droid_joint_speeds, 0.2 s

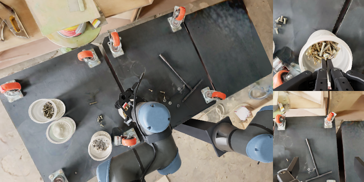R joints -72 -53 -112 -76 82 16, 370 -339 561, 50 2 -86, -1 -100 -3, 88. L joints -95 -92 -136 -43 90 -29, 362 114 168, -1 0 -100, 40 -92 0, 5. Camera 456 212 829, -3 -23 -97, -43 -87 22

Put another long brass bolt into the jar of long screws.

[0.00, 0.00, 0.00, 0.00, 0.00, 0.00, 0.00, 0.01, -0.13, -0.08, 0.21, 0.00, 0.01, 1.00]
